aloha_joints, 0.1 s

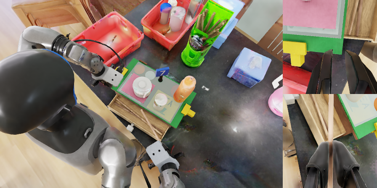R joints 62 -26 -42 -32 7 -23 58, 71 -241 142, 58 41 -70, 78 -54 33, 6. L joints -90 54 -80 -32 -67 64 -13, 205 33 141, 6 -31 -95, -99 8 -9, 15. Camera -4 -202 809, 31 15 -94, 43 -90 -1
[-1.570, 0.945, -1.401, -0.564, -1.167, 1.118, -0.225, 0.18, 1.084, -0.455, -0.726, -0.557, 0.124, -0.408, 1.008, 0.07]

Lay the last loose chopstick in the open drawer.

[-1.570, 0.945, -1.401, -0.564, -1.167, 1.118, -0.225, 0.17, 1.024, -0.485, -0.634, -0.665, -0.038, -0.335, 0.992, 0.00]
